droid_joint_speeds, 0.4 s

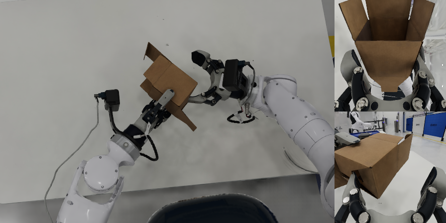R joints -31 -65 20 -39 -60 -49 -53, 532 -68 194, 34 93 15, 94 -33 -7, 114. L joints 68 -72 -59 -94 -13 7 -18, 484 -12 202, 66 -74 -13, 3 -15 99, 90. Camera 196 39 1297, 23 -4 -97, -17 -99 0

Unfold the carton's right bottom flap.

[-0.06, 0.22, 0.02, -0.33, 0.13, 0.04, 0.14, 0.00, 0.00, 0.00, 0.00, 0.00, 0.00, 0.00, 0.00, 0.57]
